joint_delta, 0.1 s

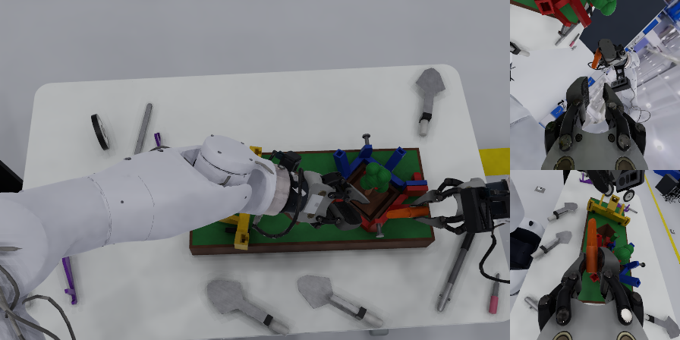R joints 19 -45 -77 -82 -49 -20 -65, 398 -222 194, 5 93 -37, 96 5 27, 17. L joints -15 -71 41 -90 -124 8 -29, 395 -109 251, -6 -88 -46, 59 -40 70, 23. Camera 139 72 1019, 39 -2 -92, -6 -100 0

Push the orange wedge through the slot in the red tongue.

R482513500536490548505483 L481452494534501528538501
